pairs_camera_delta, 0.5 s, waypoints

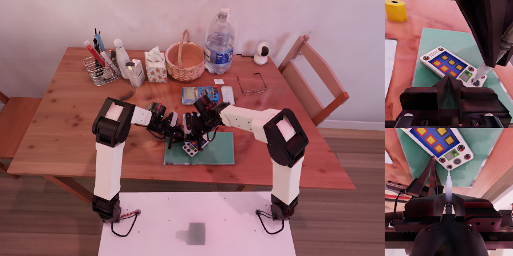R -26 46 942, -60 46 65, 10 86 -51, 11. L -15 52 1015, 88 39 26, -14 75 -65, 0. Camera 923, 2 -51 -86

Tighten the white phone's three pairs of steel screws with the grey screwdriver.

R: position x=-2 y=+4 z=-5 rotation rx=-0.9 ry=-7.7 rz=-10.1 grip=-11 | L: position x=-3 y=+2 z=+7 rotation rx=+0.5 ry=-1.9 rz=+0.6
